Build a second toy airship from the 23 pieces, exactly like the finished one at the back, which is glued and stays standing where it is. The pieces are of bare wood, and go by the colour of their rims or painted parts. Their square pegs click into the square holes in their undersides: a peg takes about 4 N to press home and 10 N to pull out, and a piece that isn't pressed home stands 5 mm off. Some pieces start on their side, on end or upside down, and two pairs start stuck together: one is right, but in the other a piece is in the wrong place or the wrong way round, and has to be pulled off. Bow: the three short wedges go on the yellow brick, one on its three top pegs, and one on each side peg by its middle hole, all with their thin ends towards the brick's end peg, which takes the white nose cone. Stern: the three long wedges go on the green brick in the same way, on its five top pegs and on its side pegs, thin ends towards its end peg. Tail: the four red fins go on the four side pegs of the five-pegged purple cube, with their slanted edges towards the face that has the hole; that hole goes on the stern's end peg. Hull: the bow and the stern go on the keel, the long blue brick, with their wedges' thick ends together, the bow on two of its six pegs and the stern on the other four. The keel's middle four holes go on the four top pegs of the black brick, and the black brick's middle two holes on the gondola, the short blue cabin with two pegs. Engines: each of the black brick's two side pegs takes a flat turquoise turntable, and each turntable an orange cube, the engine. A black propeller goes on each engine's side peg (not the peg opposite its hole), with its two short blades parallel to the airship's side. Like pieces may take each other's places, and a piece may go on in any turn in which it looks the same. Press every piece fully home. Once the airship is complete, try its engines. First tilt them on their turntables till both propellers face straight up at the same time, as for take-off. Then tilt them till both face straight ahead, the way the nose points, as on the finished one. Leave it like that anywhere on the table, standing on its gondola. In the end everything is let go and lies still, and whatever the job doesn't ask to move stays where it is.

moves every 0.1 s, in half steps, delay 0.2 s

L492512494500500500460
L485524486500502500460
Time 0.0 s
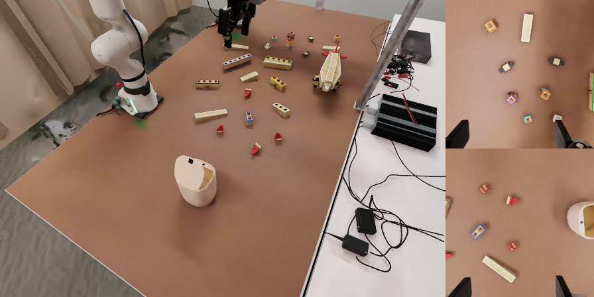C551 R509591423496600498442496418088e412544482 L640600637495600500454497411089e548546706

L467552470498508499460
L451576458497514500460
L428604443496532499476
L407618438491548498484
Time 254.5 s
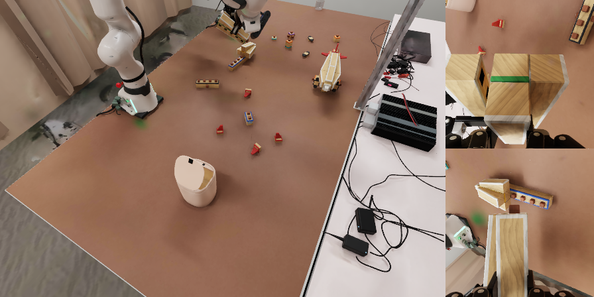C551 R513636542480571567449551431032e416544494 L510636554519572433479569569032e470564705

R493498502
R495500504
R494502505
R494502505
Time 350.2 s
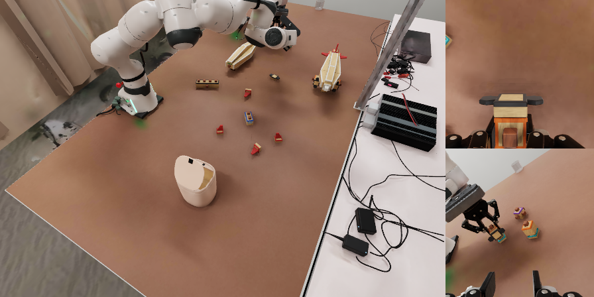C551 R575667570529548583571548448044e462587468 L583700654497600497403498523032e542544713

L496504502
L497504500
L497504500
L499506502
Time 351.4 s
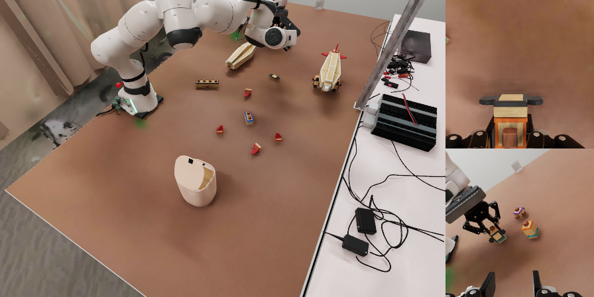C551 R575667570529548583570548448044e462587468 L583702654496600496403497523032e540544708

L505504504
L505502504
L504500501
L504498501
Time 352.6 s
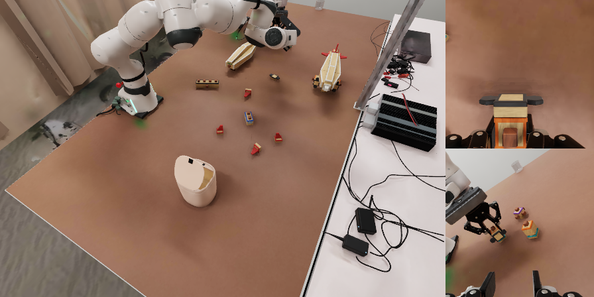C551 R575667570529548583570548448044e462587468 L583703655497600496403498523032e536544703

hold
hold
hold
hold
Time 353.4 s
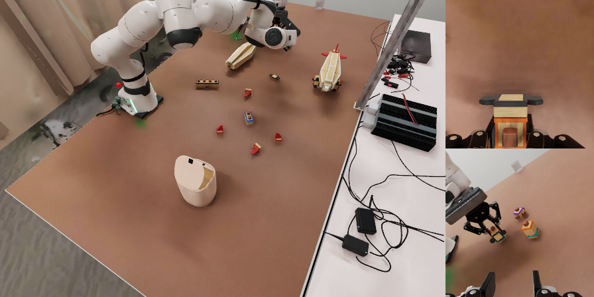C551 R575667570529548583570548448044e462587468 L583703655496600497403497523032e536544703

L501516508
L504514515505500496490
L502512517507500498490
L503510520507500498490
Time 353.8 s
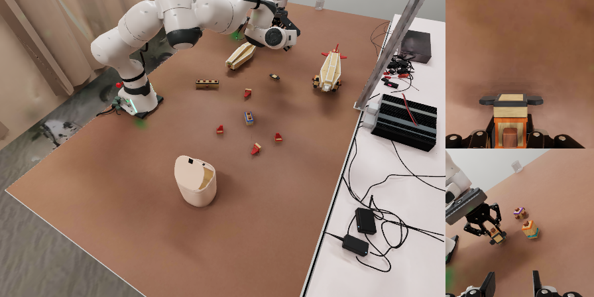C551 R575667570529548583571548448044e462587468 L582704654495600494403496523032e534544700

L502510521507498498490
L502512524507500498490
L502512524507500498490
L502512524507500498490
L503510520507500498490
L505508516
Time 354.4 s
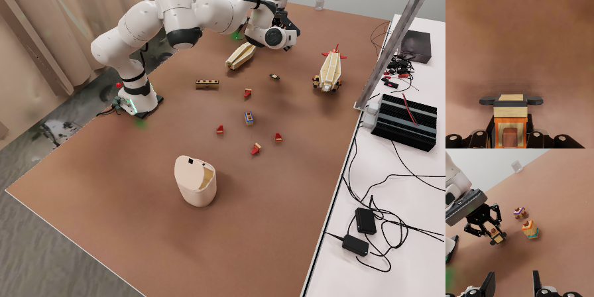C551 R575667570529548583570548448044e462587468 L582704653495600495403496524032e534545699

L508506513504498498490
L508502509
L508502509
L508502509
L508502509
L508502509
L508502509
L508502509
L508502509
L508502509
L508502509
L508502509
L508502509
L508502509
L508502509
R495492486 L504502505501498498490
R491484476 L499500502500498500490
R487466450 L499500502500498500514
R486448429 L499500502500498500513
R459428432489504514528 L499500502500498500513
R432414444477508530528 L499500502500498500507
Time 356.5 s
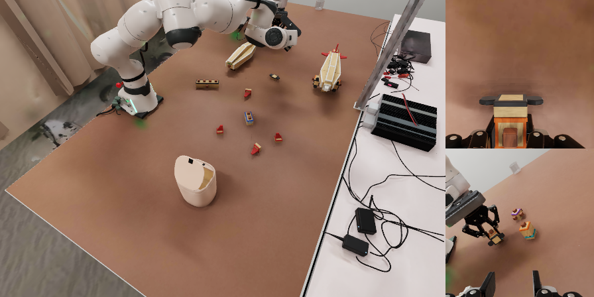C551 R576665567531548582570547446044e461585467 L582704653495600495403496523035e534545699

R378434456463514542526
R333464460452518547513
R302498454446520545500
R287524440446524545500
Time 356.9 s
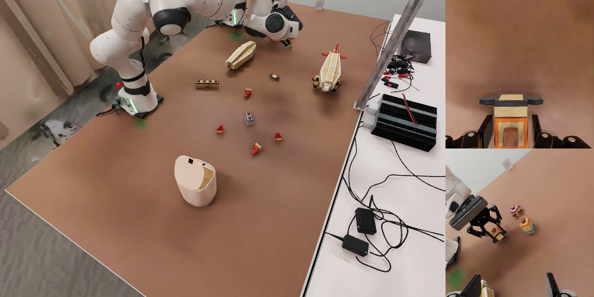C551 R570654560528557577561552440072e451572469 L582704653495600495403496523045e534545699

R287538430449526542500
R291544426448526539500
R297544428451528536500
R299542434450528533500
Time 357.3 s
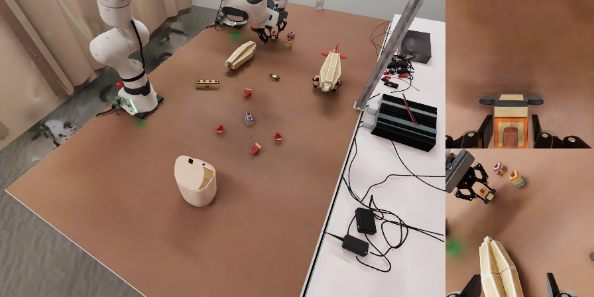C551 R542655556521578559542548423072e430551485 L582704653495600495403496523045e534545699

R302544434450530530500
R306546435450530527500
R311548436449530524500
R313550440449530522500
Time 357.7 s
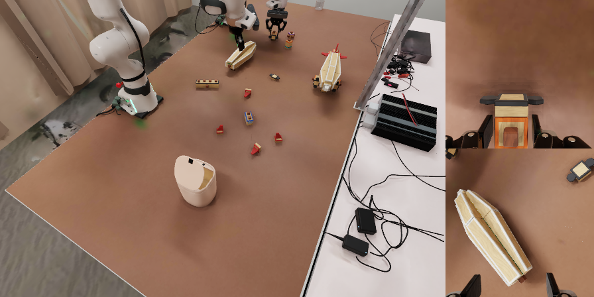C551 R515662549512591539523536409072e406543505 L582704654495600495403496522045e534545699

R318556439451528518500
R321560438454528515500
R334568438462522511500
R345572436470516507500
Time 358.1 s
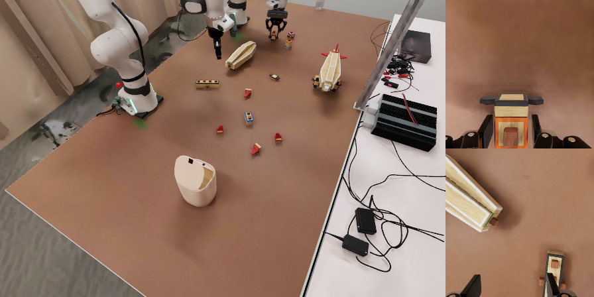C551 R488671542504599516504515401072e383547521 L582704654495600495403496522045e534545699

R386564449479508504500
R423556462488504503500
R462542481493500502500
R482536494
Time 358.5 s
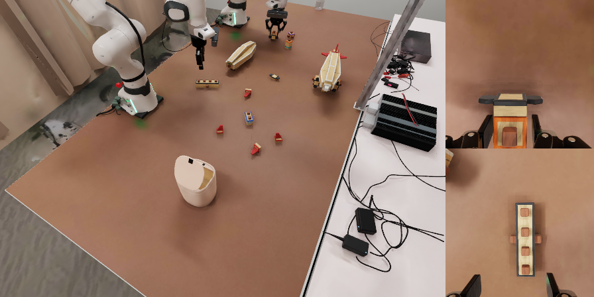C551 R467681534501600501495501400072e366553527 L582704654495600495403496522045e534545699

R488530503e521496508
R490528507e526494509
R488526509501498506500
R491524508501496506500
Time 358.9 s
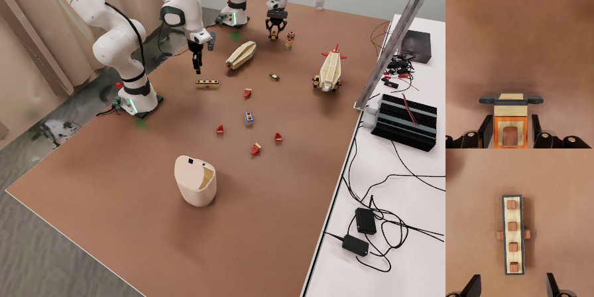C551 R465685531502600499493499400072e364554528 L582704654495600495403496523045e534545699

R490520510502496507500
R490518510502494507500
R489516512504496508500
R489516512504494508500
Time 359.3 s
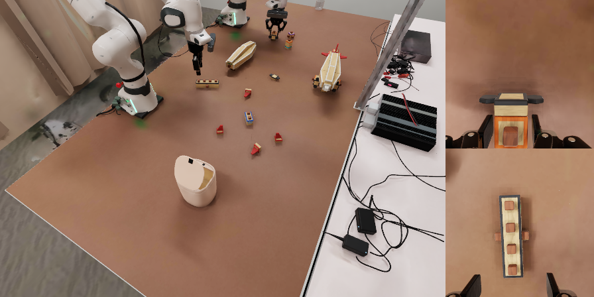C551 R465686531503600498493498400072e365555529 L582704654495600495403496523045e534545699

R489514512504494508500
R489514512502494507500
R492512511504494505500
R496508509502494504500
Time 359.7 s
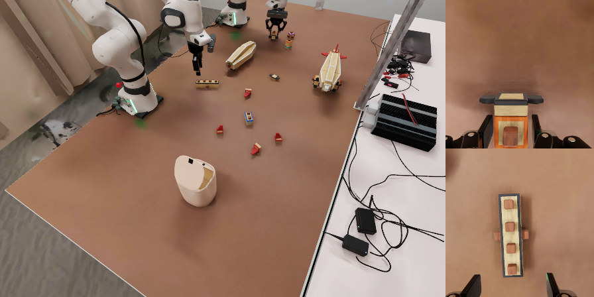C551 R465687531502600498493498400072e366554529 L582704654495600495403496523045e534545699

R500502507
R502498507
R504496505
R503496502
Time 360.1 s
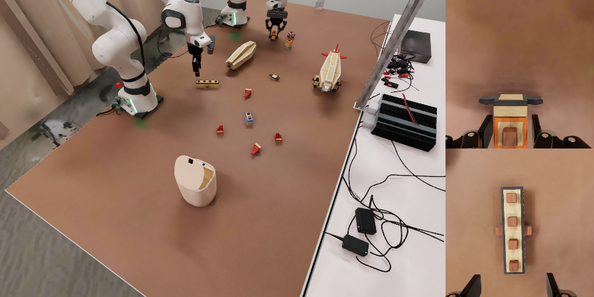C551 R463689532499600499495499400072e368553528 L582704654495600495403496523045e534545699

hold
hold
hold
hold
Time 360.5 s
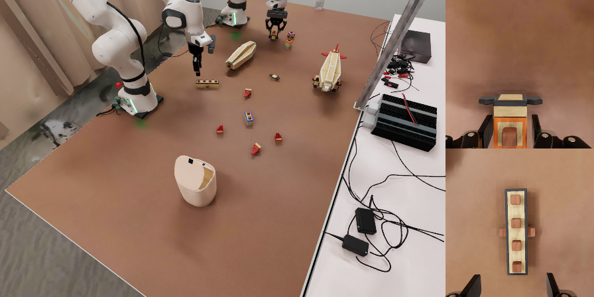C551 R464688533500600499495499400072e368553528 L582704654495600494403496523045e534545699

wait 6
R500496497e495500496
R503490500501500498500e496494485
R504482501e498484466
R506474505502500497500e502474444
R505470514e510464420
R498478519505504496500e523456402
R493490520506504499500e540452393
R489508514506504502500e560452390
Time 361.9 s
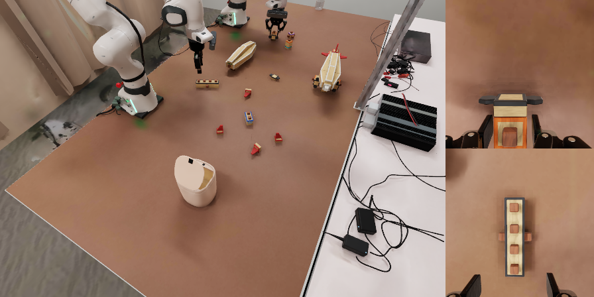C551 R467683532502600499497499400072e368551523 L582704654495600494403496523045e534545699

R486524509505506504500e575456396
R484538505504506505500e586462409
R481546506501504506500e589470424
R479552504501504506500e586478439
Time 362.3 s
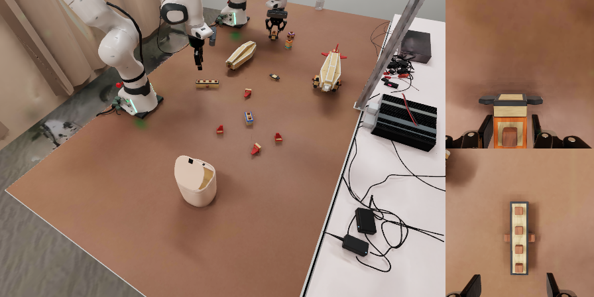C551 R467680533503600500497500400072e372545509 L582704654495600494403496523045e534545699

R479550504499504504500e579484454
R480546503498504503500e567488468
R483538502e550494480
R485530504e534496491
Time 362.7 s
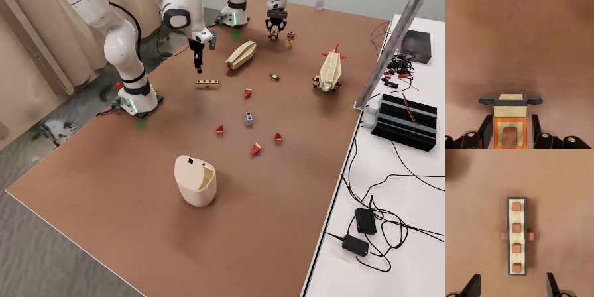C551 R466684532501600500497500400072e381542500 L582704654495600494403496523045e534545699

R486522505
R489518504
R489518504
R490518503
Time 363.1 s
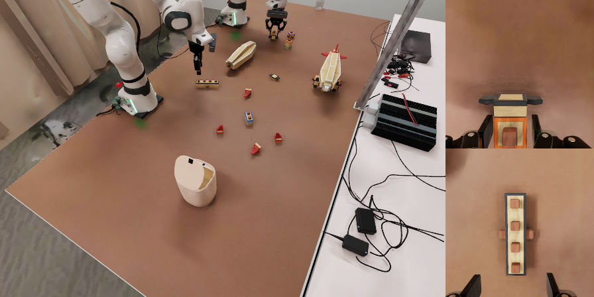C551 R465686532500600500496500400072e385541498 L582704654495600494403496523045e534545699

R490516503
R493512502
R497506500
hold
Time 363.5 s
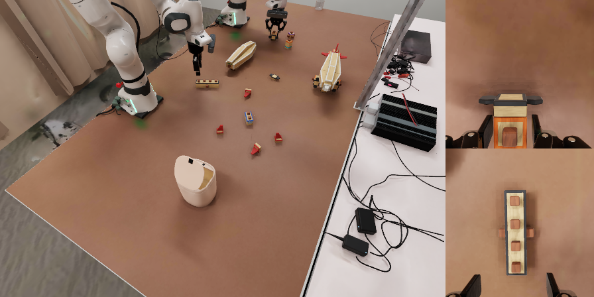C551 R464688532500600499495499400072e386541497 L582704654495600494403496523045e534545699

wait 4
R512504501
R523508500
R548522499
R572536497
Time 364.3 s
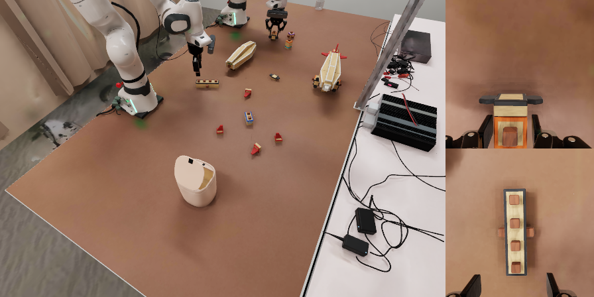C551 R464689532501600499495499400072e388541498 L582704654495600494403496522045e534545699

R567564498
R551590498501502506500
R529594502501502508500
R515586504501502508500
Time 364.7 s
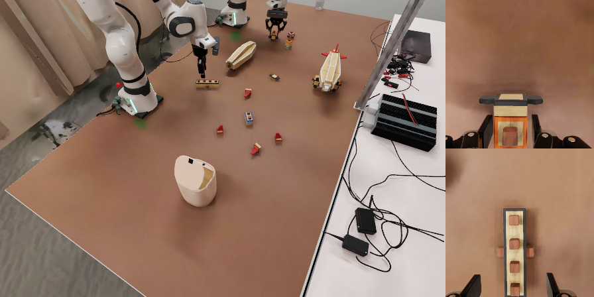C551 R471693532503600499496499400072e397542500 L582704654495600494403496522045e534545699

R512564504501502506500
R513544502
R514528501
R513520500
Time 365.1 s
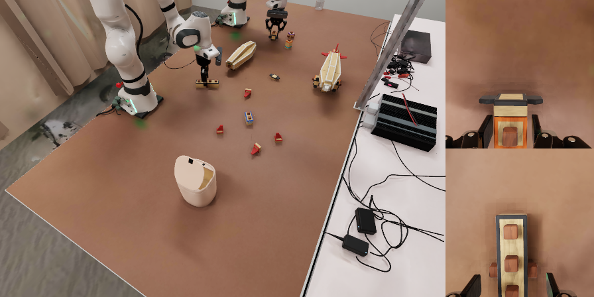C551 R472705532500600499496499400072e414544503 L582704654495600494403496522045e534545699

R513516500
R511516498
R511512498
R510508500
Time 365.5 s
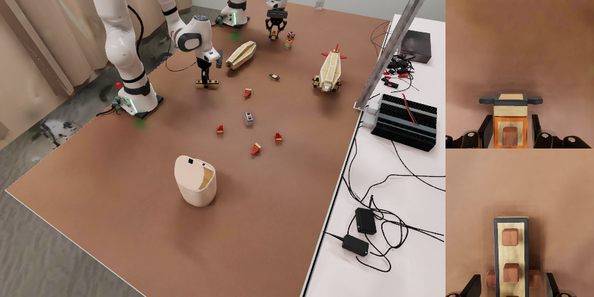C551 R473708532500600499495499400072e419546504 L582704654495600494403496522045e534545699

R510504500
R509502502
R507502500
R504502498
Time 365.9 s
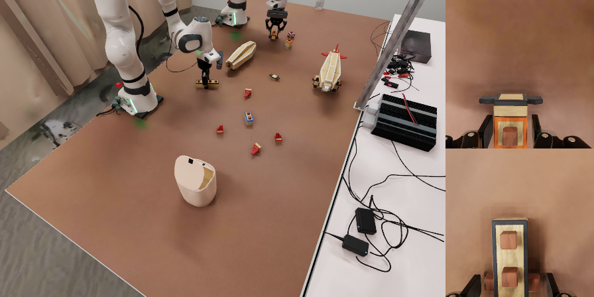C551 R473709532500600499495499400072e421547504 L582704654495600494403496522045e534545699

hold
hold
hold
hold
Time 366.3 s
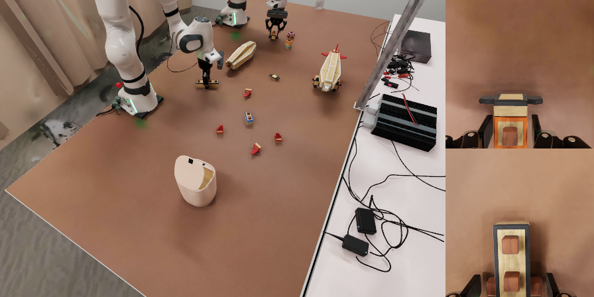C551 R474710532500600499495499400072e422547504 L582704654495600494403496522045e534545699

hold
hold
hold
R499498502500500500460
R499498502500500500460
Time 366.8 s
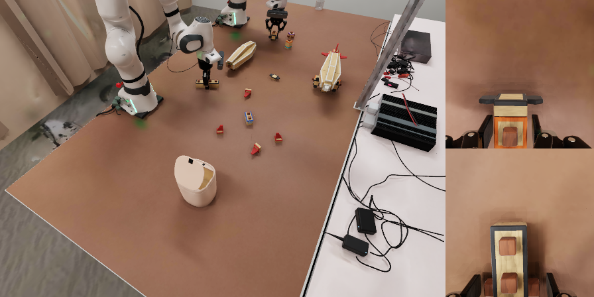C551 R474710532500600499494499400072e422547504 L582704654495600494403496522045e534545699

R499498502500500500460
R499498502500500500460
R500498500500500500460
R498498499500500500460
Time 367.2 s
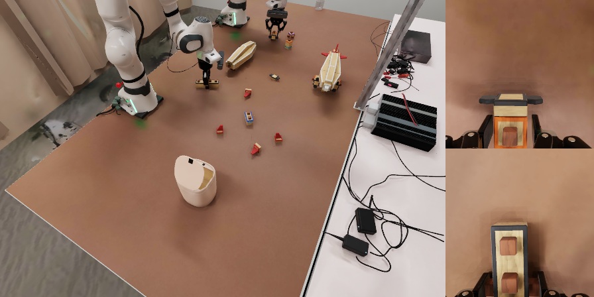C551 R474710532500600499495499400055e422547504 L582704654495600494403496522045e534545699

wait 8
R498488499
R498476499
R500448500
R501420498
R522394467501478498490
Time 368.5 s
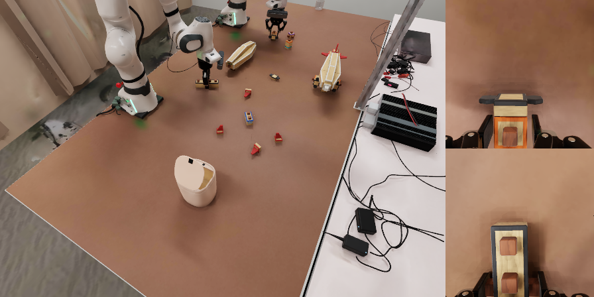C551 R474709532499600499494499400055e420546503 L582704654495600494403496522045e534545699

R541376436501458496490
R558388406502436497490
R567408390502422497490
R572434384504414498490
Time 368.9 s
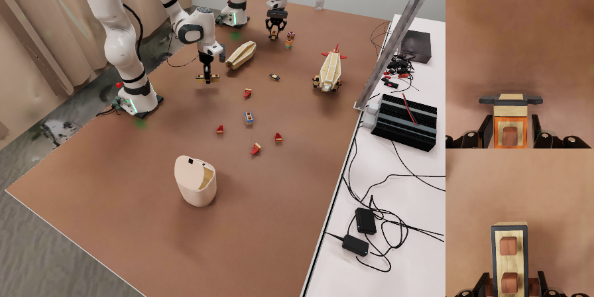C551 R477697527499600498507498400055e408543501 L582704654495600494403496523045e534545699

R575454384503410500490
R578468379502408501490
R582474377500408500490
R586482375500408500490
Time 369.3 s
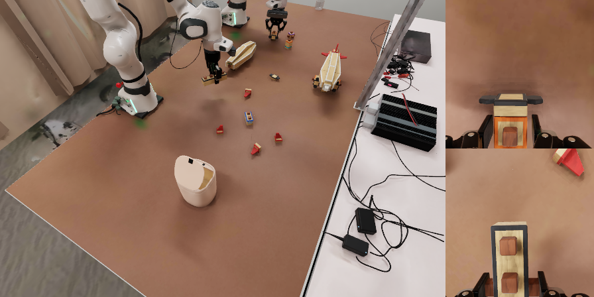C551 R487686509501600500548499412055e401541496 L582704654495600494403496523045e534545699

R589492374499408502490
R589502374498408503490
R592510374498408503490
R591520376498408503490
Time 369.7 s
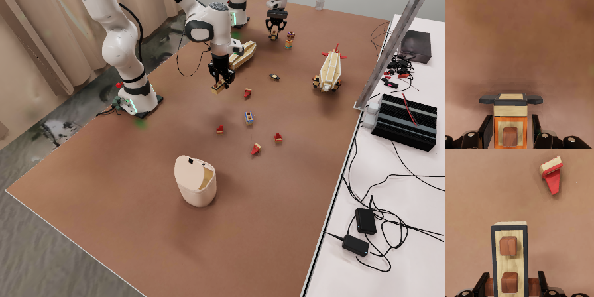C551 R497681490502600501583499444055e404542493 L582704654495600494403496523045e534545699

R590526377498406503490
R584544388498418503490
R580558400499428504490
R561568436500454503490
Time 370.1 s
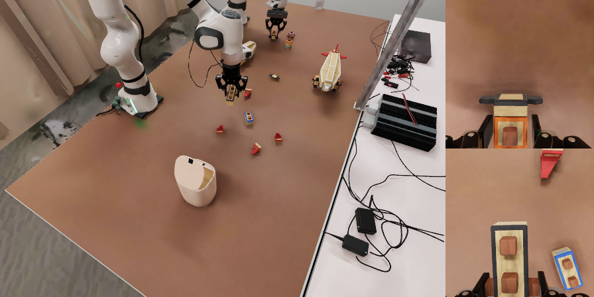C551 R508681471502600500599498488055e414544490 L582704654495600494403496523045e534545699

R545570464502472501490
R532560487501486498490
R524546498502492497490
R522528501502496497490
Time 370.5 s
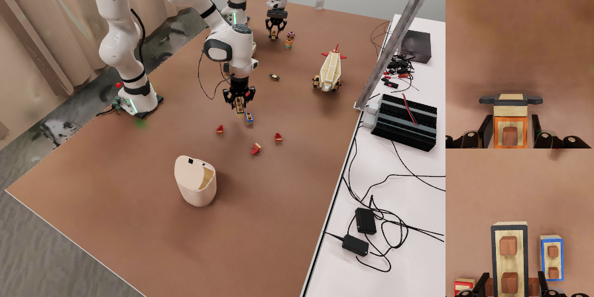C551 R514689461499600499599501511055e426548487 L582704654495600494403496523045e534545699

R520514500
R520508500
R518506499
R518508499
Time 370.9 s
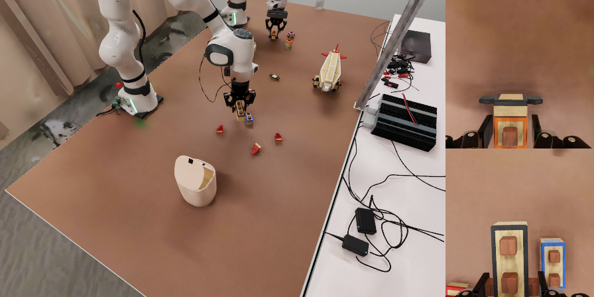C551 R515693461499600499599501512055e429550487 L582704654495600494403496523045e534545699

R517508500
R516510499
R511510498
R507508498
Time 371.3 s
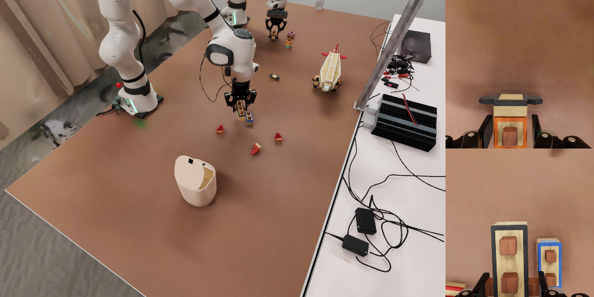C551 R516693461500600500599500513055e430550487 L582704654495600494403496523045e534545699

R503504500
hold
hold
R499496502
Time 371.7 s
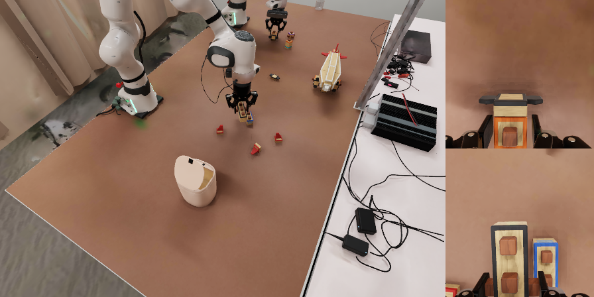C551 R517694461500600501599500514055e432551487 L582704654495600494403496523045e534545699

R497496500
R497496500
R497496500
R497496500
R497496500
R497496500
R509496502
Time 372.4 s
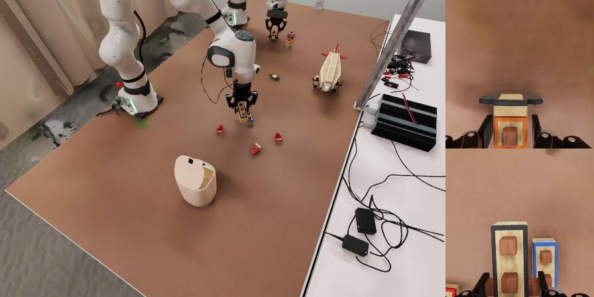C551 R517694461500600500599500514055e432551487 L582704654495600494403496523045e534545699

R520494503
R542492507
R561492508
R554508508
R544526505
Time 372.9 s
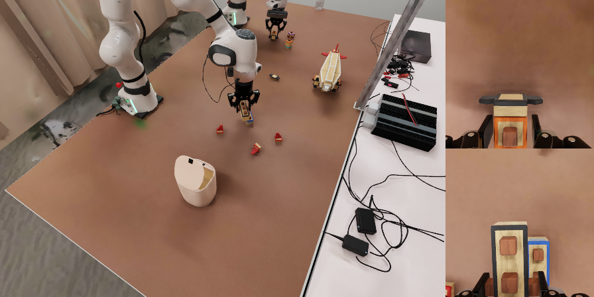C551 R521692461502600500599498514055e432551487 L582704654495600494403496523045e534545699

R525538504
R512540504501504506490
R508530503
R508518503
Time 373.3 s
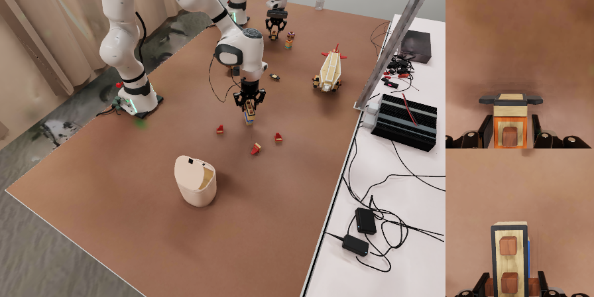C551 R526693462502600500599498515055e436553487 L582704654495600494403496523045e534545699

R508512503
R508508503
R505508504
R504508501
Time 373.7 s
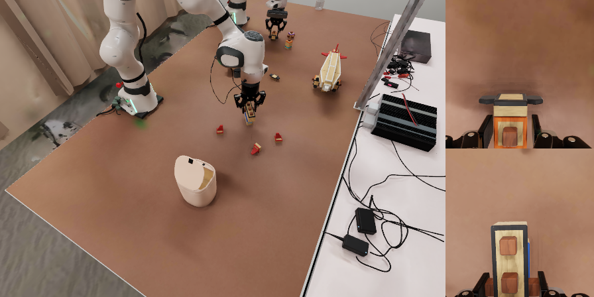C551 R527695462501600500599499515055e438555487 L582704654495600494403496523045e534545699

R501506498
R500504497
R498500496
R497498498
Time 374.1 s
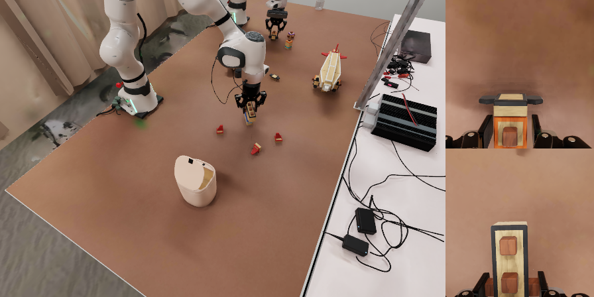C551 R527696462501600500599499513055e439555487 L582704654495600494403496523045e534545699

R497498498
R497498500
R497498500
R497498500
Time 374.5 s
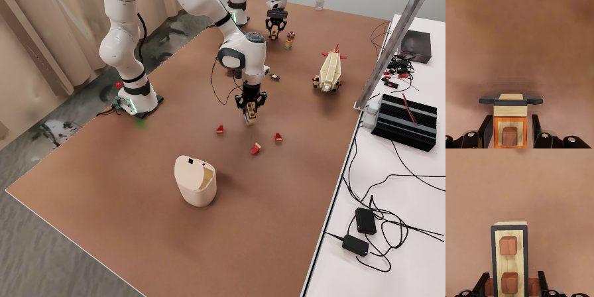C551 R527697462500600501599499513055e439556487 L582704654495600494403496523045e534545699

R497498500
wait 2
R498500499
R498504499
R498506499
R498506499
R498508499
R498510499
R498510499
R498512499
R498512499
R498512499
R500512497
R500512497
R501510498
R502508497
R504506498
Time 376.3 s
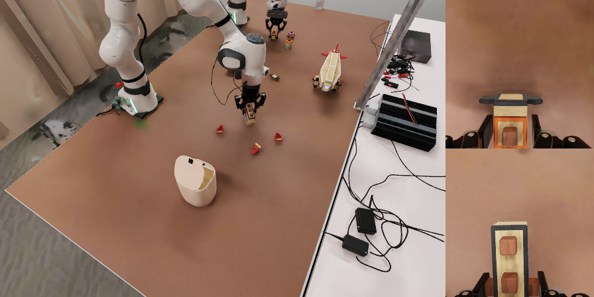C551 R527698462500600501599500513055e440556487 L582704654495600494403496523045e534545699

R504504498
hold
R500502500
R500502500
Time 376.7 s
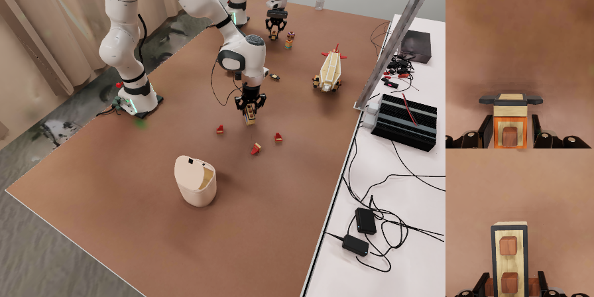C551 R527699462500600501599500513055e440556487 L582704654495600494403496523045e534545699

R500504500
R500506500
R500508500
R500506500
R498504499
